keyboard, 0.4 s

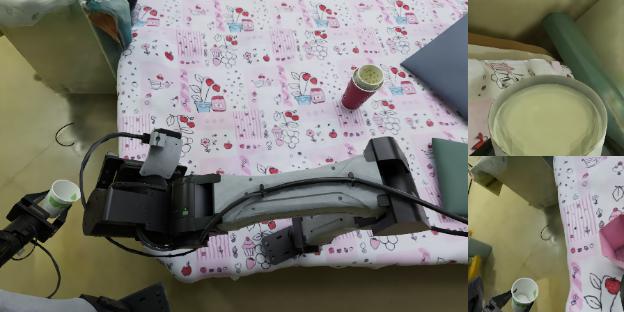R -146 480 199, -46 50 73, 82 57 12, 97. L -405 722 178, 18 62 76, -75 -42 51, 59. Camera 1161, 8 91 41, 100 -8 0

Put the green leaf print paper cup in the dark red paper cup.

R> a36 f12 s14 k1 q1 j3 L> d7 r40 w19 i4 e1 x1
